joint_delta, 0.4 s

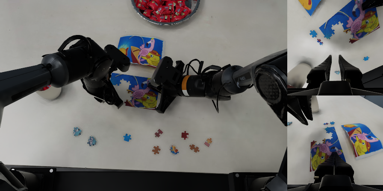R joints 26 119 -40 -55 -38 18, 294 -26 13, 27 67 -69, 92 -38 -1, 0. L joints -36 101 -59 6 54 -3, 247 118 47, -3 2 -100, -66 -75 0, 21. Camera -1 -4 704, 36 1 -93, 2 -100 0

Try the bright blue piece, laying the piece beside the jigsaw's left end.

R501499503500511502500 L354400624492435893511
